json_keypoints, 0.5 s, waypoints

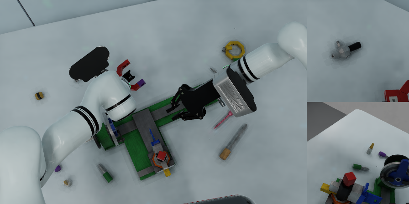R 316 -58 174, -10 77 -63, 88 36 30, 15. L 460 51 77, 41 -5 -91, 35 -91 21, 32. Camera 112 49 1063, 26 -7 -96, -26 -97 0
{"right": {"points": [328.4, -150.4, 250.3, 300.8, -64.7, 169.0, 332.2, -52.0, 179.5]}, "left": {"points": [410.7, 57.0, 185.7, 469.2, 27.2, 82.0, 451.3, 74.5, 71.2]}}

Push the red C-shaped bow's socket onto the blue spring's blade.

{"right": {"points": [360.1, -126.6, 297.3, 351.1, -61.0, 195.3, 373.9, -37.6, 215.7]}, "left": {"points": [416.5, 74.3, 225.1, 463.0, 38.3, 120.0, 449.8, 50.8, 111.8]}}
